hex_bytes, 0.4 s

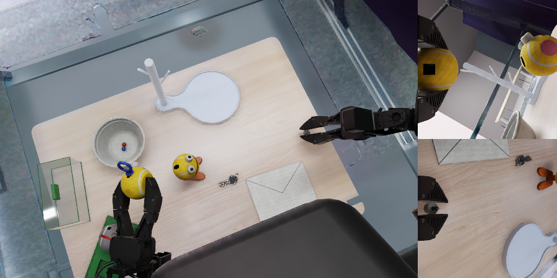R 276 860 241, -60 79 7, -3 -11 99, 17. L -155 697 85, 5 -10 99, -91 41 9, 56. Camera 904, 0 97 25, 100 0 0

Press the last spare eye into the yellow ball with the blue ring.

94D86C8FF91655B611FFF800800800800800800A0F
